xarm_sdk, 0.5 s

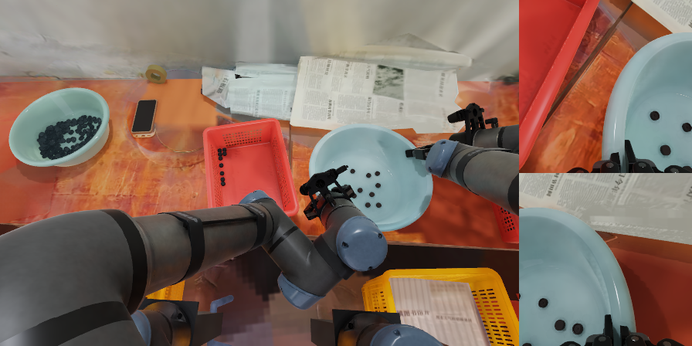R 494 -408 88, 36 49 -80, 44 -84 -32, 8. L 354 -147 90, 61 2 -80, 44 -84 31, 8. Camera 73 -13 761, 45 5 -89, 5 -100 -3
right.set_servo_cartesian([493.9, -408.4, 88.4, -158.4, -31.2, 16.3])
right.set_gripper_position(79)
left.set_servo_cartesian([353.8, -146.7, 90.4, 158.8, -31.4, 38.9])
left.set_gripper_position(78)

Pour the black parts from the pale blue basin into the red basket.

right.set_servo_cartesian([479.1, -367.0, 190.5, -158.9, -28.7, 11.8])
right.set_gripper_position(0)
left.set_servo_cartesian([360.8, -94.3, 192.7, 159.3, -29.2, 34.2])
left.set_gripper_position(0)
